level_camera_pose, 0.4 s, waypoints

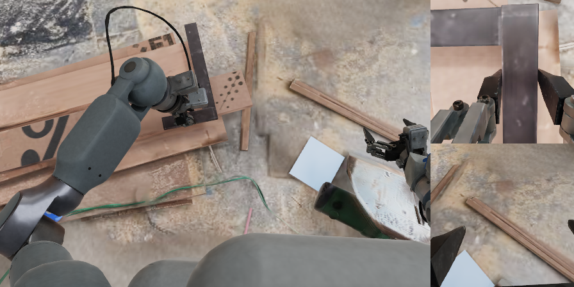R 416 959 302, -15 58 80, 98 -4 21, 101. L -59 1045 349, 30 95 7, 22 0 -98, 34. Camera 1191, 0 97 25, 100 0 0
R604740326485558580598496521101 L485761337530595507522500402034

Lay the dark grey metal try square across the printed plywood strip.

L485764346530595508526500403000
